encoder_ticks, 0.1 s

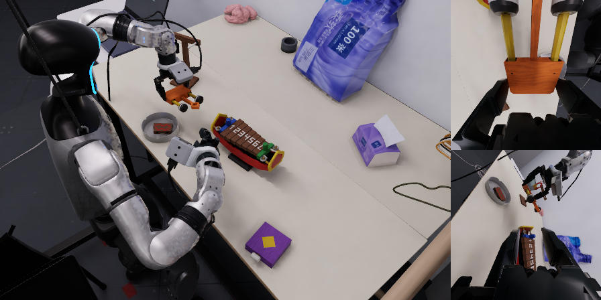R joints -15 -60 16 -18 3 -31 37, 254 -53 164, 29 92 -25, 51 7 86, 36. L joints -104 74 -94 -10 -40 47 -68, 280 172 135, 2 -16 -99, -99 -15 1, 72. Camera -8 -657 851, 32 58 -75, 88 -48 0
1872,1368,2235,1839,2085,1696,2474,36,866,2892,974,1933,1593,2580,1278,72

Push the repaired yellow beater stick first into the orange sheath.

1873,1366,2234,1839,2086,1698,2475,37,1078,3082,1022,2030,1514,2093,1367,57
